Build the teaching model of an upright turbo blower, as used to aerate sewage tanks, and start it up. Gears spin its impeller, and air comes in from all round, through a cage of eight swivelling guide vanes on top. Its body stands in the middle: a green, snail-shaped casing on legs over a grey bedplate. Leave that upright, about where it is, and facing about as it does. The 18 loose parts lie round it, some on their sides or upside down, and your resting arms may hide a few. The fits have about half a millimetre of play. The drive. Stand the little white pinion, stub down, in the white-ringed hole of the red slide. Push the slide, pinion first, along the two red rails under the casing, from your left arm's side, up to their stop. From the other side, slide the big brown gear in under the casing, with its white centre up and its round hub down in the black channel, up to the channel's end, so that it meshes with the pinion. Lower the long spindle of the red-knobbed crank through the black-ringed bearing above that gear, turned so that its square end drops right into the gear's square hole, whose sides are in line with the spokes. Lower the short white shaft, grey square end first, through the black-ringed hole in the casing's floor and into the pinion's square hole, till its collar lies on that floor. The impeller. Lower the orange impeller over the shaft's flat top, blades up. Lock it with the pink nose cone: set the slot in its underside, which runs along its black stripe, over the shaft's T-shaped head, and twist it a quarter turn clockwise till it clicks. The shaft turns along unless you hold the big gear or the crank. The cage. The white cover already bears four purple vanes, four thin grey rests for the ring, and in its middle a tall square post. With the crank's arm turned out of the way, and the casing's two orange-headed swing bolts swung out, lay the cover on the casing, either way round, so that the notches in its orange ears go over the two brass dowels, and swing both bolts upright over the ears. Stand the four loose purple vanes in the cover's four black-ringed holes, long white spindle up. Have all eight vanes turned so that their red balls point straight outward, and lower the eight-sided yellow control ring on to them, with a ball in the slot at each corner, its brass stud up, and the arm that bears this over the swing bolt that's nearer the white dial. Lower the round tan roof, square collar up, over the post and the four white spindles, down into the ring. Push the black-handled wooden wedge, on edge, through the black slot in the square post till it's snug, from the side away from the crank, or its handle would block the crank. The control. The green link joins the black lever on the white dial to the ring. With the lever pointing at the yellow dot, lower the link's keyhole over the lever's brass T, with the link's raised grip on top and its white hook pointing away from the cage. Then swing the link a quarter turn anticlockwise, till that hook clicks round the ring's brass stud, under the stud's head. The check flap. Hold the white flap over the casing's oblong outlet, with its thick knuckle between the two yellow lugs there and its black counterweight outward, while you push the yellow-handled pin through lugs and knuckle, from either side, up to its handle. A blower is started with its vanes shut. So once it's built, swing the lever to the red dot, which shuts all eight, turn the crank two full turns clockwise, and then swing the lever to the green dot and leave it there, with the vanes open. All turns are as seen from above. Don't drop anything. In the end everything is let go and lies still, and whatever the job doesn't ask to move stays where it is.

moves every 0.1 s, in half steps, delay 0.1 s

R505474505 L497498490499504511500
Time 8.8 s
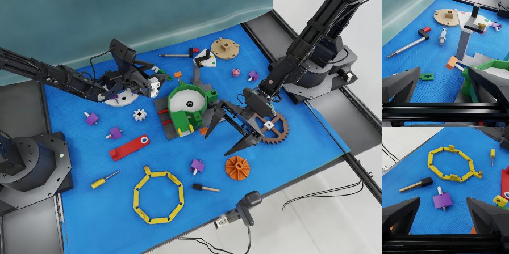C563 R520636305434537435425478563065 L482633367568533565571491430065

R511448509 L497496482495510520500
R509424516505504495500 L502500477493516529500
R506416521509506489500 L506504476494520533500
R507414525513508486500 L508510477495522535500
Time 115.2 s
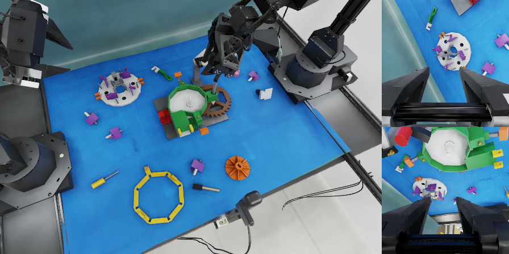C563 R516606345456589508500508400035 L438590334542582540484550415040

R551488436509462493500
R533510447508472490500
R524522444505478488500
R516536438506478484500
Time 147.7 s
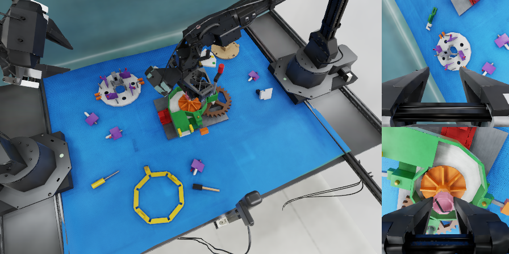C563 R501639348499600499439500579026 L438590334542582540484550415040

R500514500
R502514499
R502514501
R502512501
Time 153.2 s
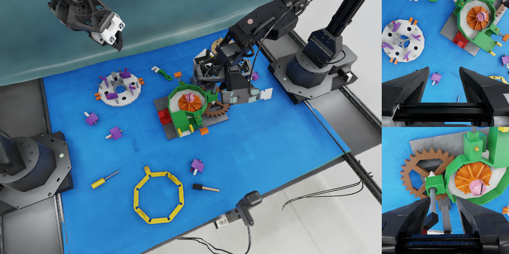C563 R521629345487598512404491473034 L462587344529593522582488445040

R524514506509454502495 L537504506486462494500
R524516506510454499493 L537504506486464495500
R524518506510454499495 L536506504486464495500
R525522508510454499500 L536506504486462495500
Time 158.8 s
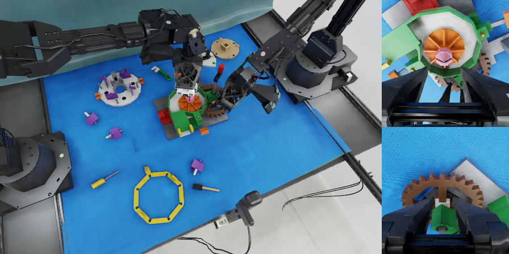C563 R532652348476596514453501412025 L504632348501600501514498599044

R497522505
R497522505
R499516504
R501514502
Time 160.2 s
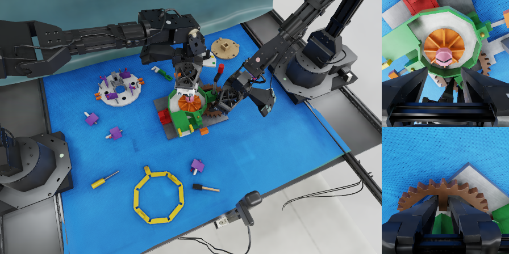C563 R531656349477596514453501412012 L504632348501600501514498599044

R502502499500500500489
R502502499500500500489
R500502500499500498489
hold
hold
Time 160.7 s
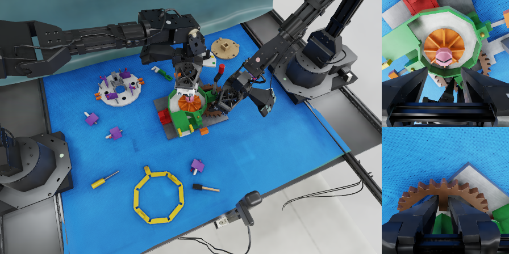C563 R531656349477596514452501412012 L504632348501600501514498599044

hold
hold
hold
hold
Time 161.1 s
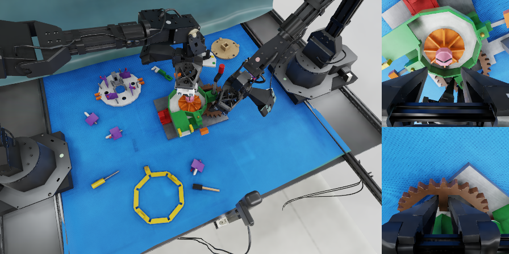C563 R531657349477596514452501412012 L504632348501600501514498599044

hold
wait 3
L502518499
L501530498
L497540497498498501500
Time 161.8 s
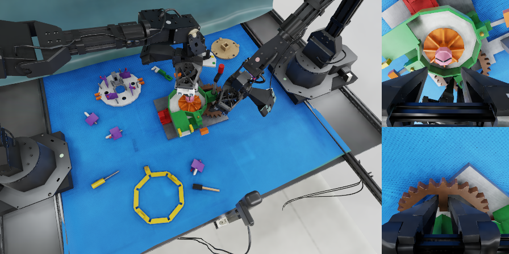C563 R531657349477596513452501412012 L505632349502600502514498599044

L495542495
L493544496497498505500
L493542496497498505500
L490544494495498505500
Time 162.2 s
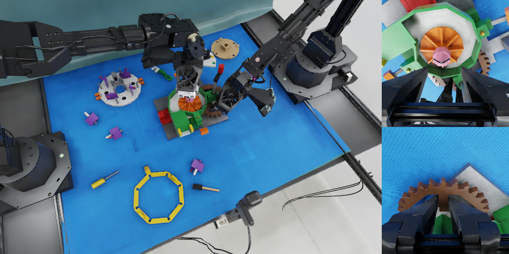C563 R531657349477596513452501412012 L506635349504600503513497599044

L490542494495500505500
L492544494496500507500
L492540494498500507500
L490538494497500505500
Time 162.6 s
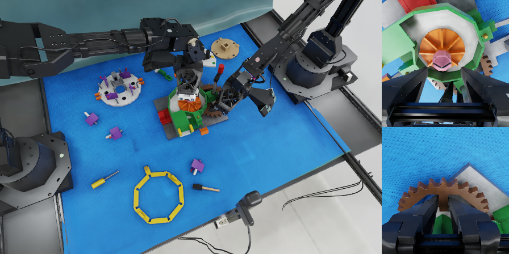C563 R531657349477596513452501412012 L506638349504600502513497599044

L490532494497500505500
L490528494498498507500
L491524496496498507500
L490524494496500507500
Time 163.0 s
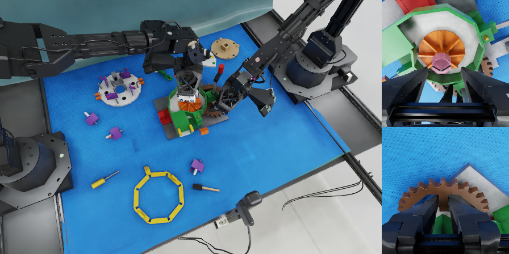C563 R531657349477596513452501412012 L506639349504600503513497599044

L492522494
L493520496
L495516497499500502460
L495512497499500502460
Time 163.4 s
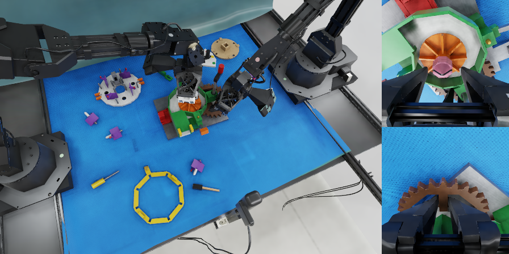C563 R531657349477596513452501412012 L505641349503600502513498599038

L497508497499500502469
L497508497499500502475
L498506499498500501475
L498506499498500501475
L498506499
L498506499
L498506499
L498506499
L498506499
L498506499
L498506499
L498506499
L498506499
L498506499
L498506499
L498506499
L498506499
L498506499
L498506499
L498506499
L498506499
L499504498500516500490
L499502498500532500490
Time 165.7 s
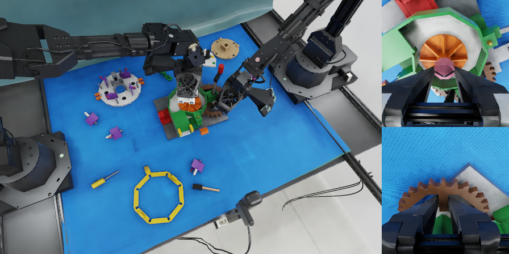C563 R531657349477596513452501412012 L505641348502600502514498599026

L499502498500542500490
L501500498500544500490
L500500500500544500490
L501500502500544500490
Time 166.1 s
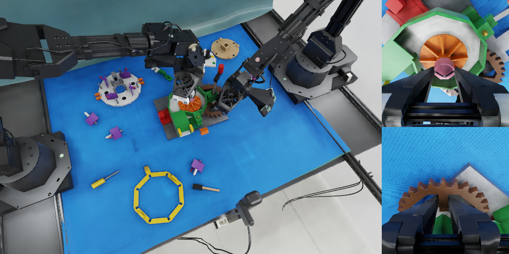C563 R531657349477596513452501412012 L505641348503600501538498592026

L501500502500544500490
L501500502500544500490
L501500502500544500490
L502500501500544500490
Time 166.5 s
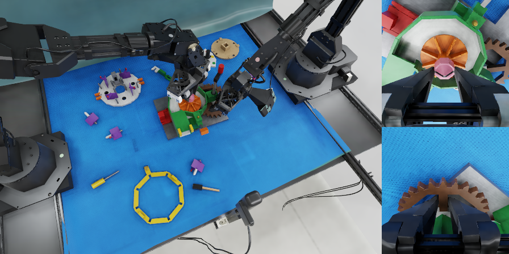C563 R531657349477596513452501412012 L505641348503600501562497578026

L501500502498544501490
L502500501498544501490
L502500501500544500490
L503500503500544500490
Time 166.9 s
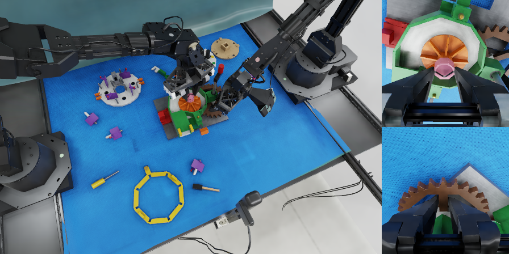C563 R531657349477596514452501412012 L505641348503600500581498558026

L501502504500544500490
L503500503500544500490
L503500503500544500490
L502500501500544500490
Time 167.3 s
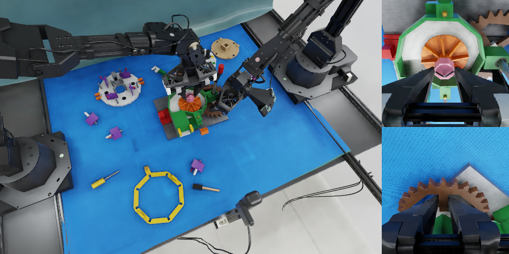C563 R531657349477596514452501412011 L505641347503600499594498533026

L502502501500544500490
L502502501500544500490
L502500501500544500490
L502500501500546500490
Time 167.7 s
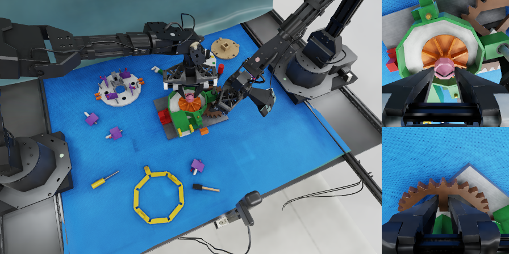C563 R531657349477596514452501412011 L505641347502600499600498506026

L502500501500546500490
L502500501502544499490
L504500501502544499490
L504500499500544500490
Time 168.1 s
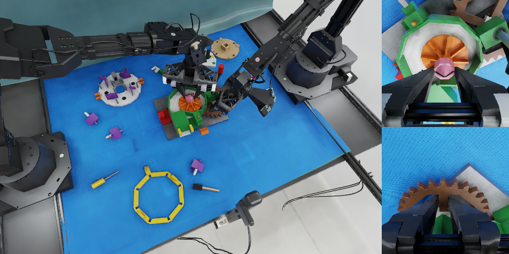C563 R531657349477596514452501412011 L505641347502600498598498478026

L502500499500546500490
L502502499500546500490
L502502499502530501490
L502502499501514502490
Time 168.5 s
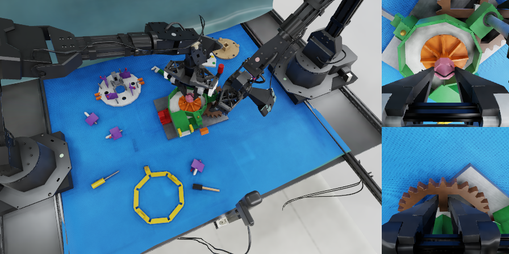C563 R531657349477596514453502412012 L505641347502600498589497454026

hold
hold
hold
hold
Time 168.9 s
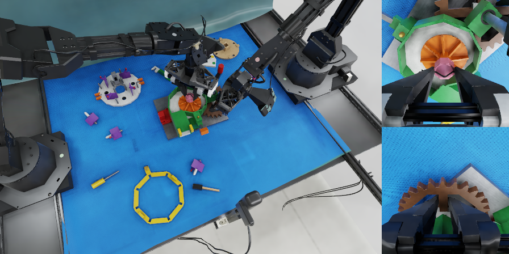C563 R531657349477596514453502412012 L505641347501600498587498451026

R499500498
R500500500
R500500500501502502514
R500500500501502502513
R499498498499502502511
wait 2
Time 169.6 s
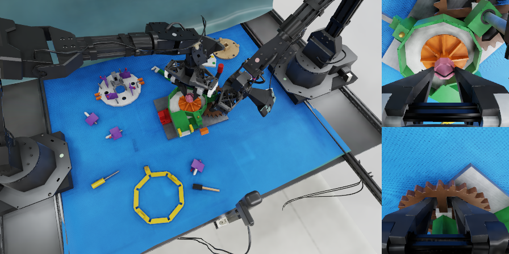C563 R531657349477596514452502412023 L505641347501600498587498451026

R499496498
hold
R501488498
R503480497
R503476497
R505478495
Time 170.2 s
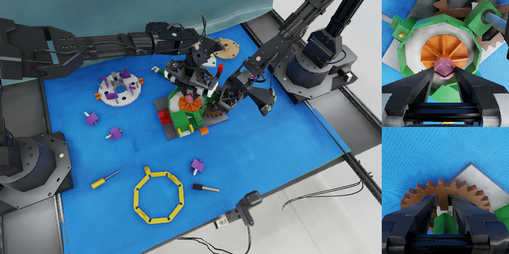C563 R531656350477596514451501413023 L505641347501600498587498451026

R504478493
R502478493
R500478494
R498482492
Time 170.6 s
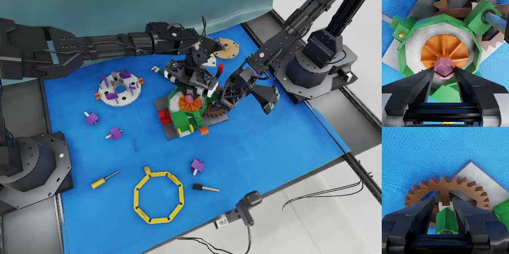C563 R533653350477596514451502413023 L505641347501600498587498451026

R496488493 L502502499502502499526
R495490491 L502502499502502499526
R493492491 L502500501502502499522
R493492491 L505492503501502498505
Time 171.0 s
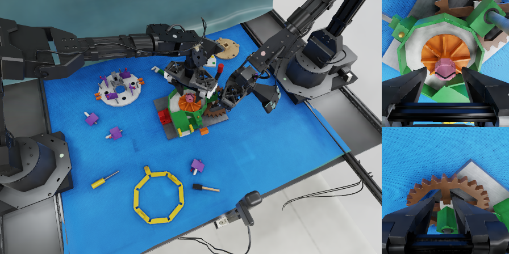C563 R533652350478596515451502413023 L505642346500600497587499451048

R494492493 L504492501
R494494493 L504492501
R495494495 L504492501
R497496497 L504492501
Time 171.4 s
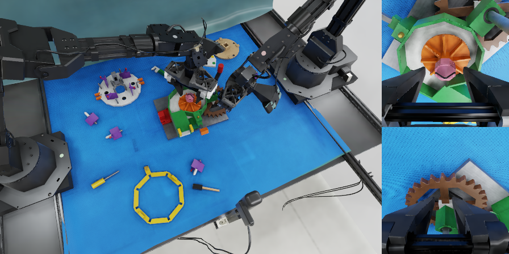C563 R533651349477596514452501413023 L505642346500600497587499450051

L503492503
L502492501
L502492501
L502494501
L501494502
L501494502
L501496502
L501496502
L501496502
L501496502
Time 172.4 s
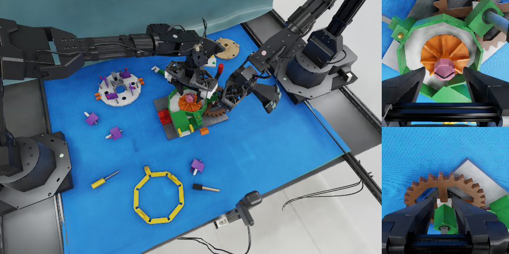C563 R533651349477596514452501412023 L505642346500600498586499450051

hold
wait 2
R501468489497502503500 L500476500
R505438480495506505500 L500452500
R507422467488510509500 L500458500
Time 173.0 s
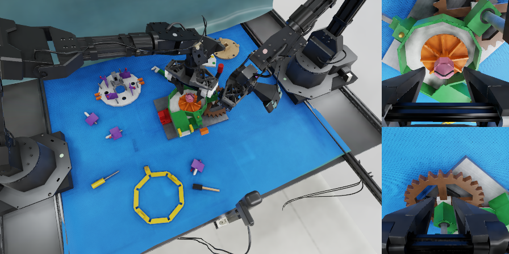C563 R533648348476596513451500413023 L505640347501600498586498450051

R510424460482514511500 L500480500
R511426456481518514500
R507450471486514508500
R510452470484512509500
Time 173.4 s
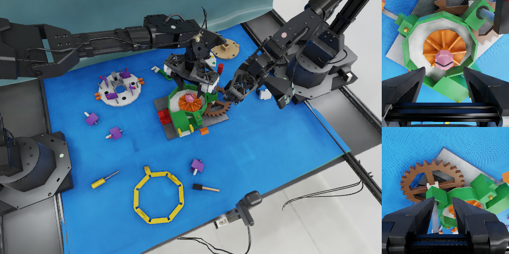C563 R534635341470595507445489417023 L505635347501600498586498450051

R512444468480516510500
R515436463478518510500
R520422459472520510500 L480480518500490500500
R524414458466524511500 L461460533501480502500
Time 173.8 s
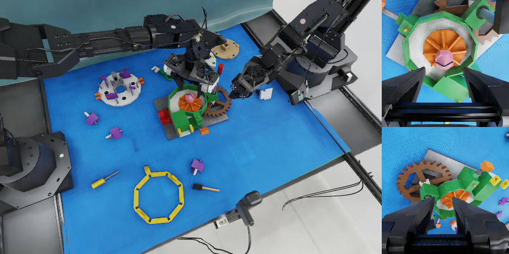C563 R536624336465594499439476425023 L505635347501600498586498450051

R525414464465524510507 L442454547500472500500
R526424472469522507507 L428464555501468502500
R521436480474520503500 L429478551501470502500
R523438487474520503500 L425488543499468502500
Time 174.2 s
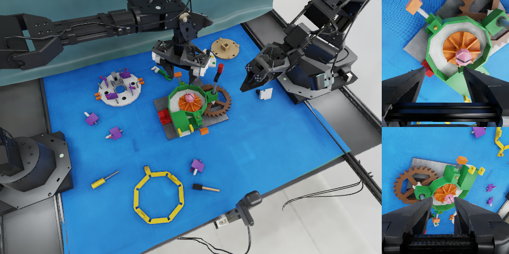C563 R541609331459590486432459440029 L497627354502600499593498463051

R525438491473522501500 L423490538499468502500
R523442492473520501500 L430494534499470502500
R523444500475520499507 L426498533499470502494
R522444506472522497507 L421502530499468502494
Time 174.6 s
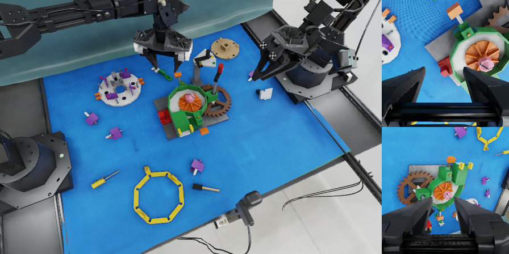C563 R545598331455586478426450455031 L486624361502600499598498479050

R519450509476522496500 L428504526499472502500
R517454518476524496500 L424506525497470503495
R519454530476528494500 L421510522497468503500
R514460529479526493500 L428510518499470502500
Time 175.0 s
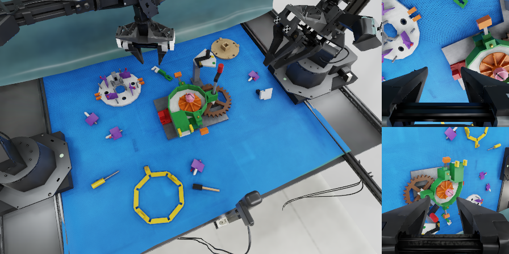C563 R550589334453583471421446472036 L474623366502600499600498496043

R513468540481528493500 L425514514499470502500
R513474548481532491500 L420516512497468503500
R508480545483530492500 L428518509497472503500
R508514543487526491500 L423524507497470503494
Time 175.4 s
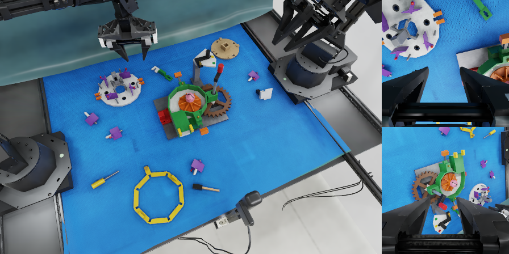C563 R553582342450581469417446491036 L462623369502600500599498514042

R506540538491522490500 L428526501497470503494
R506556536493522489500 L430526501497470503500
R500542521495516491500 L452524501497482503500
R496528507498510492500 L464530497497486503500
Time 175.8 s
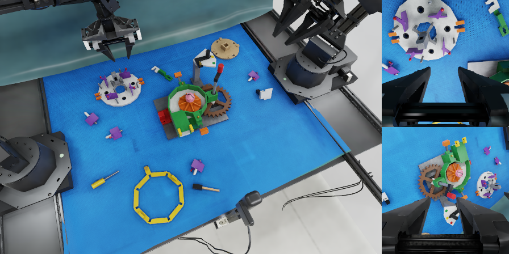C563 R555585350449580469415447504036 L451624371503600501596497529036

R494520500500506494500 L469534492497488503500
R493518498500504494500 L467536493495486504500
R493518498500504494500 L465532495495488504500
R495516497500502494500 L472530495495488504500
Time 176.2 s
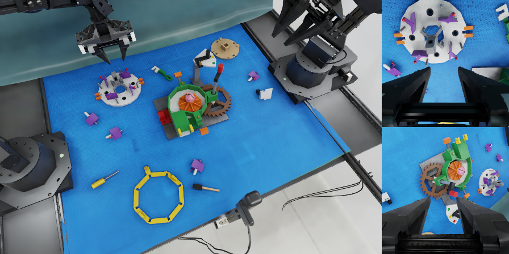C563 R555586350449580470415448506036 L447627371503600501594497535036

R493514498 L477528492497490503500
R496510499 L477528492497492503500
R498506499 L478526494497492503500
L476526494495492504500
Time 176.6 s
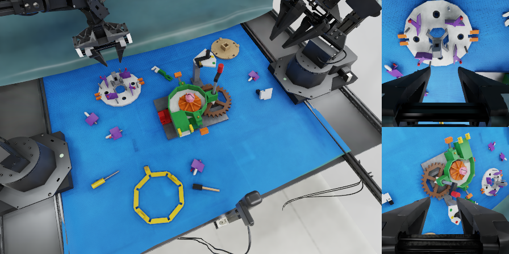C563 R554587350450581470414450507036 L444629371503600501592497539036

L480524495495492504500
L486520494495494504500
L490518492495496504500
L490518494495498504500
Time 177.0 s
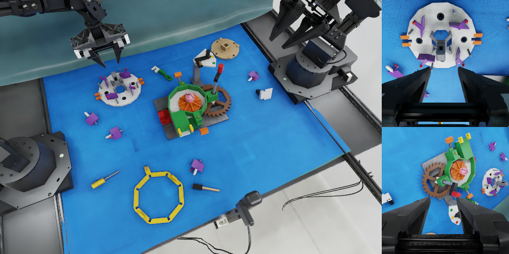C563 R554588350450582471414450507036 L443630371503600501591497541036

L490518494495498504500
L490518494495498504500
L493516496
L495514495
L497510497
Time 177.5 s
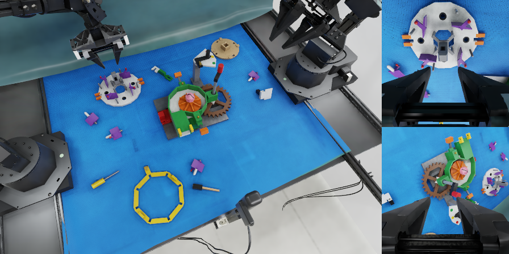C563 R554588350450582471414450507036 L442631370502600500591498542036

L499506498
hold
hold
hold
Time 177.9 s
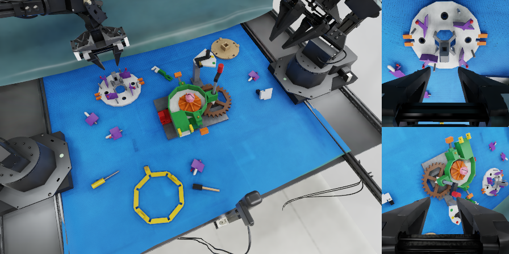C563 R554588350450582471414450507036 L442632370501600499591499542036

hold
L500524500
L498546501
L498540501
L498536501
L501534502
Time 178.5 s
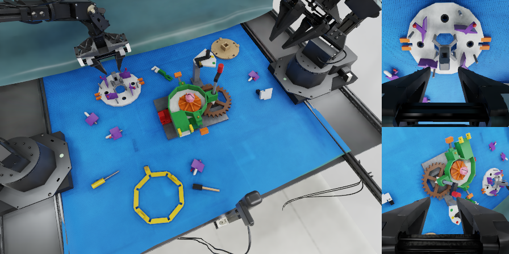C563 R554588350450582471414450507036 L442638370501600499591500542036

L501528502
L498516501
L498510501
L500506500
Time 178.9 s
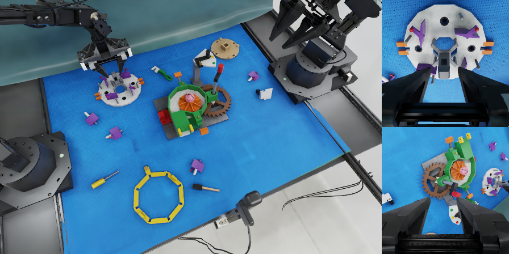C563 R554588350450582471414450507036 L442642370501600499591500542036

hold
hold
hold
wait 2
L500498500502500499464
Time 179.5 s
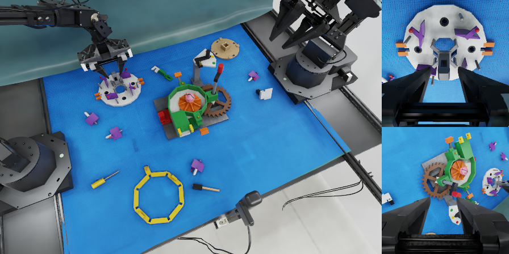C563 R554588350450582471414450507036 L442643370501600499591499542036

L500498500500500500464
L500498500500500500478
L500498500500498500485
L502498501502498499485
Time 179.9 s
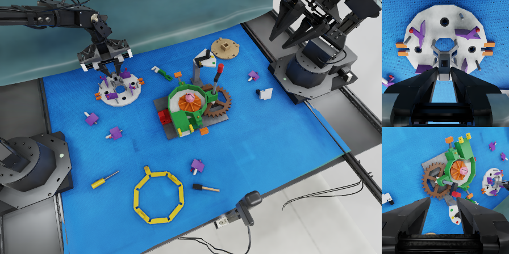C563 R554588350450582471414450507036 L441643370501600499590499543016

L500498500502500499485
L500498500
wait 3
L500486500
L500474500
L502464501
L504456505
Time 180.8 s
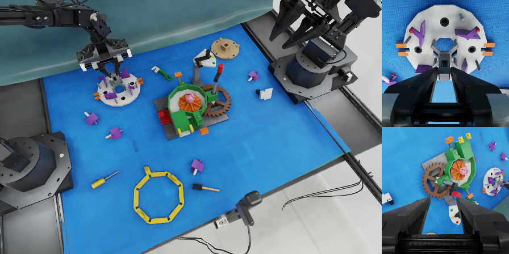C563 R554588350450582471414450507036 L441642369500600499590500543016

L506466507
L507476509
L507486509
L507486509
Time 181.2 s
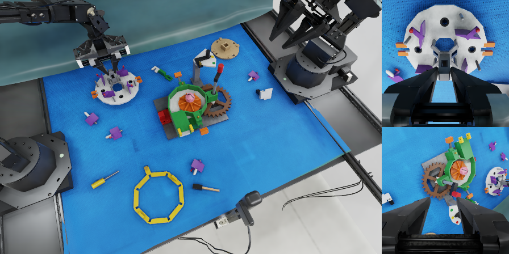C563 R554588350450582471414450507036 L441639369500600498590501543016

L507488509
L507488509
L506490507
L503494503
